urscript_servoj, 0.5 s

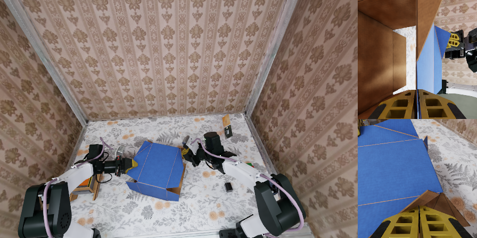R joints 20 86 49 0 -37 -23, 343 -82 167, 40 77 -49, 88 -47 -2, 0. L joints 2 92 49 -24 71 -16, 304 159 153, 16 -94 -30, -9 -32 94, 3. Camera -89 -35 896, 67 -4 -74, -7 -100 -1
servoj([0.3405, 1.5028, 0.8502, 0.0081, -0.6378, -0.4042]) # right
rq_move(255) # right
servoj([0.0285, 1.6055, 0.8559, -0.4176, 1.2334, -0.2749]) # left
rq_move(248) # left

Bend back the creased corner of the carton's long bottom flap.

servoj([0.4022, 1.5174, 0.8912, 0.0380, -0.5805, -0.3527]) # right
servoj([0.0293, 1.6050, 0.8559, -0.4176, 1.2324, -0.2749]) # left
rq_move(255) # left
